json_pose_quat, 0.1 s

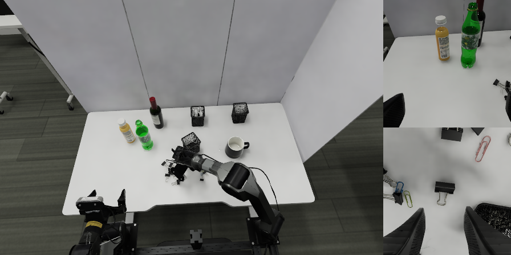R 302 -9 60, 21 -21 -96, 70 72 -1, 39. L 114 299 269, 89 1 -46, -1 -100 -4, 99. Camera -95 -14 1040, 53 0 -85, -3 -100 -2
{"right": {"position": [0.302, -0.009, 0.060], "rotation": [0.137, 0.371, 0.917, -0.059], "gripper": 0.039}, "left": {"position": [0.114, 0.299, 0.269], "rotation": [0.016, -0.855, 0.013, -0.517], "gripper": 0.099}}

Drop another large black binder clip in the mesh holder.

{"right": {"position": [0.303, -0.010, 0.030], "rotation": [0.137, 0.373, 0.916, -0.057]}, "left": {"rotation": [0.015, -0.855, 0.013, -0.518]}}
